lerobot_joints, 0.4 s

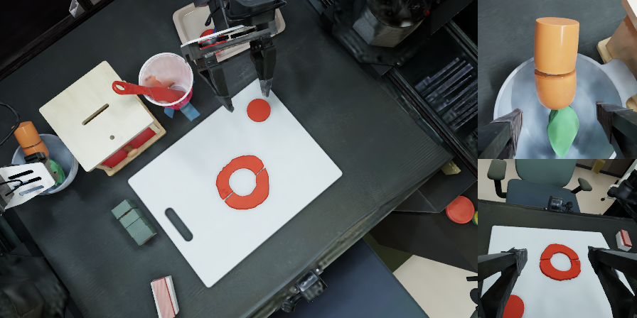R joints -35 10 26 62 87 -147, 11 -108 179, -86 30 -41, 19 94 29, 62. L joints 20 -22 59 -128 -39 91, 185 263 100, 59 -20 -79, -33 -94 -1, 50. Camera -110 11 693, 10 -9 -99, -63 -78 0
{"right_j1.pos": -34.6, "right_j2.pos": 10.2, "right_j3.pos": 25.6, "right_j4.pos": 62.2, "right_j5.pos": 86.8, "right_j6.pos": -147.1, "right_grip.pos": 99, "left_j1.pos": 19.7, "left_j2.pos": -22.0, "left_j3.pos": 59.1, "left_j4.pos": -128.4, "left_j5.pos": -39.3, "left_j6.pos": 91.4, "left_grip.pos": 80}

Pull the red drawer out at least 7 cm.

{"right_j1.pos": -34.6, "right_j2.pos": 10.2, "right_j3.pos": 25.6, "right_j4.pos": 62.2, "right_j5.pos": 86.8, "right_j6.pos": -147.1, "right_grip.pos": 100, "left_j1.pos": 2.8, "left_j2.pos": -23.4, "left_j3.pos": 49.4, "left_j4.pos": -136.1, "left_j5.pos": -59.1, "left_j6.pos": 85.6, "left_grip.pos": 80}
